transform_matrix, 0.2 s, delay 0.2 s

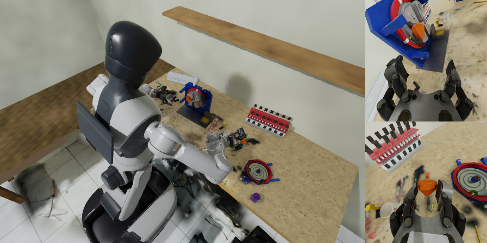R 517 -449 110, 77 -53 -36, -60 -79 -13, 48. L 482 184 138, 49 -86 -17, -82 -38 -44, 99. Camera -269 -590 1164, 47 43 -77, 67 -74 0
right matrix: 0.211 -0.601 0.771 0.517 -0.319 -0.788 -0.527 -0.449 0.924 -0.135 -0.358 0.110; gripper: 0.048
left matrix: -0.311 -0.817 0.486 0.482 -0.352 -0.376 -0.857 0.184 0.883 -0.438 -0.171 0.138; gripper: 0.099

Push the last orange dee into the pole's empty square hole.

right matrix: 0.142 -0.541 0.829 0.503 -0.471 -0.774 -0.424 -0.397 0.871 -0.330 -0.364 0.140; gripper: 0.002
left matrix: -0.309 -0.817 0.486 0.482 -0.351 -0.377 -0.857 0.184 0.884 -0.436 -0.171 0.138; gripper: 0.100
